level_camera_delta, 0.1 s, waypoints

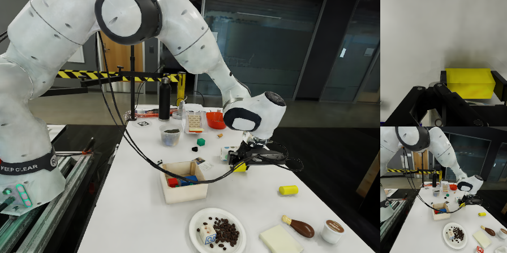R 243 445 630, -5 95 30, -99 0 -17, 60. Camera 463, 4 40 91, 100 -9 0

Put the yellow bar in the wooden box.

R494495487500500501460
